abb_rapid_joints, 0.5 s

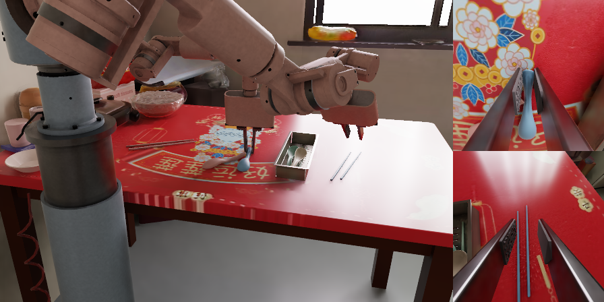R joints -35 93 65 -42 24 53 -12, 745 -103 98, 61 28 -74, 47 -88 6, 30. L joints -137 -111 146 -48 -21 94 -105, 524 113 17, 7 9 -99, 77 -64 0, 15. Camera -105 -867 493, 45 81 -38, 87 -49 0
T_ROB_R: MoveAbsJ [-34.7,93.2,64.6,-41.8,23.6,52.6,-12.1], vmax, fine, tool0;
T_ROB_R: g_MoveTo 30.0;
T_ROB_L: MoveAbsJ [-136.6,-111.2,145.7,-48.1,-21.2,93.6,-104.9], vmax, fine, tool0;
T_ROB_L: g_MoveTo 14.7;

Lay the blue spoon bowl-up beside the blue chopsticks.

T_ROB_R: MoveAbsJ [-34.8,93.3,64.6,-41.6,23.5,52.6,-12.0], vmax, fine, tool0;
T_ROB_R: g_MoveTo 29.8;
T_ROB_L: MoveAbsJ [-141.0,-110.9,147.0,-51.4,-26.3,98.4,-107.1], vmax, fine, tool0;
T_ROB_L: g_MoveTo 0.0;
